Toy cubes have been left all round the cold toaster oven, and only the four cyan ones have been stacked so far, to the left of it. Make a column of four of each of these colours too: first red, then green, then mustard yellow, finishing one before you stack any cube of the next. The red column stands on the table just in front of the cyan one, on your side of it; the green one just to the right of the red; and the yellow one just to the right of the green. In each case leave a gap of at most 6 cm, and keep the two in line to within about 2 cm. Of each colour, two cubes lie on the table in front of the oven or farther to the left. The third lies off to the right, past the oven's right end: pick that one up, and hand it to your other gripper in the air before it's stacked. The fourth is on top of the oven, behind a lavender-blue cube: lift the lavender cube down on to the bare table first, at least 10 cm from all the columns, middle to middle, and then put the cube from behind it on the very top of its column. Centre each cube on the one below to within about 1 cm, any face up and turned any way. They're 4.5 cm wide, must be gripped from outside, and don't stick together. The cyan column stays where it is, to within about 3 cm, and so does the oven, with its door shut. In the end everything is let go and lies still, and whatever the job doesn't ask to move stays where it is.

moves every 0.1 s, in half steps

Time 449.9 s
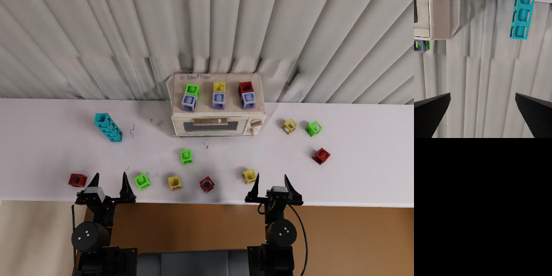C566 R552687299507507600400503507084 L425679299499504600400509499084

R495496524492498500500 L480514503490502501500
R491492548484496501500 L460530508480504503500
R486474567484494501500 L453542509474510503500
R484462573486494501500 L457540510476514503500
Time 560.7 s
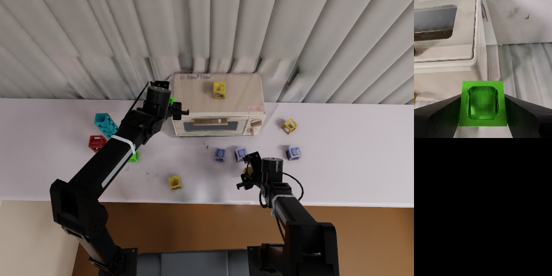C566 R543726311484586548405500468045 L463684361506572569400501508044

L438504468504486498490
L438506468504486498490
L438506468504486498490
L440508469504486498490
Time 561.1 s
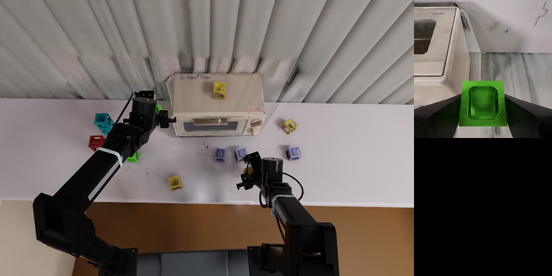C566 R543726311484586548405500468045 L451687354500572569400501499044

L440508469504486500490
L440510469504486500490
L440512469504486500490
L440512469504486498490
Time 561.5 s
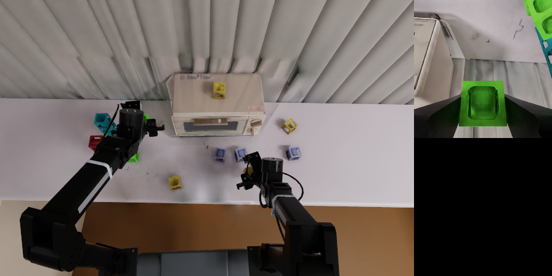C566 R543726311484586548405500467045 L441690348495572569400500492044

L440512469504486498490
L442512469504488500490
L448514471504488500490
L453514475504490500490
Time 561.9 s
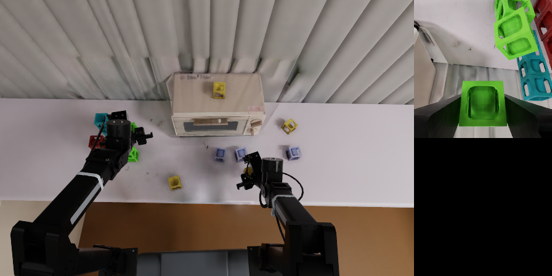C566 R543726311484586548405500467045 L429695340487572568402500482044

L457512478504490498490
L463510482504492498490
L469510484504492500490
L477510487504494500490
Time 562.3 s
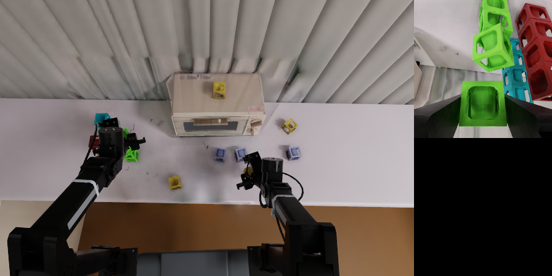C566 R543726311484586548405500467045 L422699336483572567403500476044

L479510489502494500490
L482510493504492500490
L488512497504492500490
L492506500
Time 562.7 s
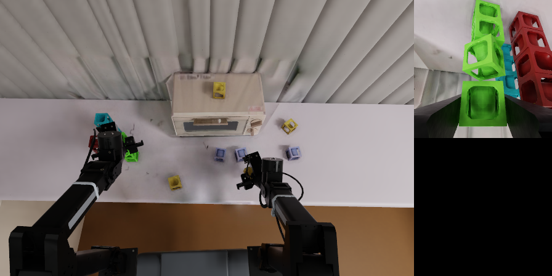C566 R543726311484586548405500467045 L420702334481572567404500472044

L494504502
L496506502
L498506502
L498504502
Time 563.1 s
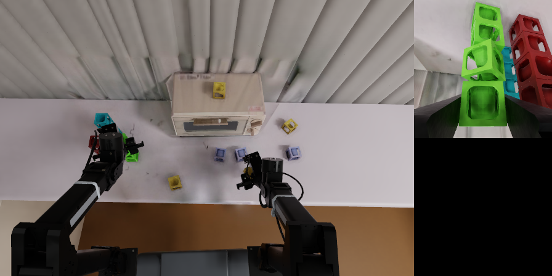C566 R543726311484586548405500467045 L420704334480572567404500472044

L498504502
L496508502
L496508502
hold
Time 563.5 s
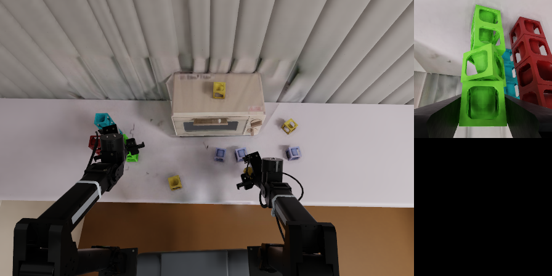C566 R543726311484586548405500467045 L420706334480572567404500472044

L498496502
L498494502
L498494500
L498494502
L496494502
L498496502
hold
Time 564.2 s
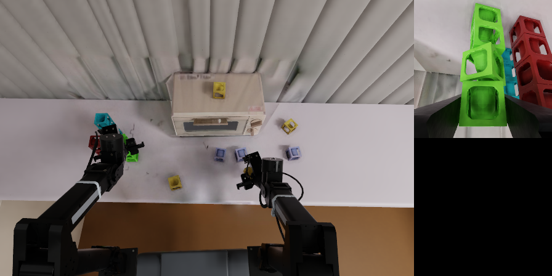C566 R543726311484586548405500467045 L419706335480571567404500471044

hold
hold
hold
L500500498500500500520
L500500498500500500520
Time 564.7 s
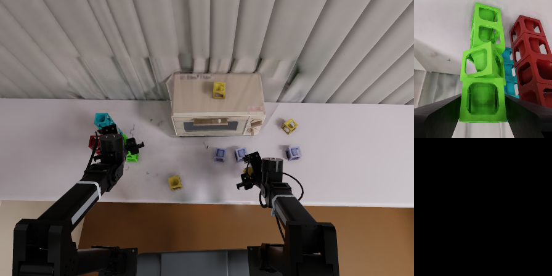C566 R543726311484586548405500467045 L419705335480571568404501471047

L500500500500500500516
hold
hold
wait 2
L500478500
